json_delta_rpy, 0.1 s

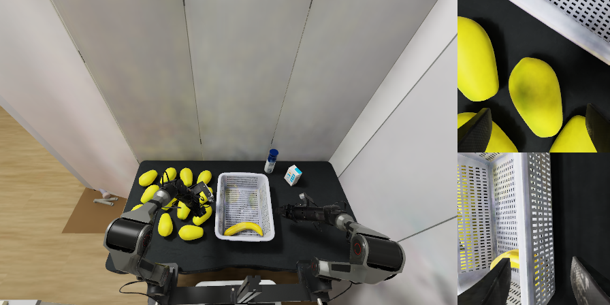R 237 -200 122, 34 65 -68, -6 -70 -71, 45. L 273 173 122, 11 -33 -94, -86 -51 8, 78. Camera -125 70 977, 64 -3 -76, -2 -100 3

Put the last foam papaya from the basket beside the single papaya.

{"right": {"position": {"x": -0.4, "y": -0.4, "z": 0.4}, "rotation": {"roll": -0.3, "pitch": 0.0, "yaw": 0.1}}, "left": {"position": {"x": 0.1, "y": 0.4, "z": 1.9}}}
